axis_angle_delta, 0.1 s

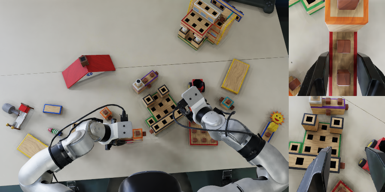R 318 -137 117, 66 35 -66, 55 -83 11, 44. L 227 68 53, 0 -51 -86, -100 0 0, 31. Camera 69 12 950, 31 -2 -95, -8 -100 0

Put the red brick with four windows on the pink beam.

right position: 0.0 0.0 0.0; gripper: 4.4
left position: -0.1 0.2 -0.3; rotation: 0.59 0.57 0.57 1.0; gripper: 1.8
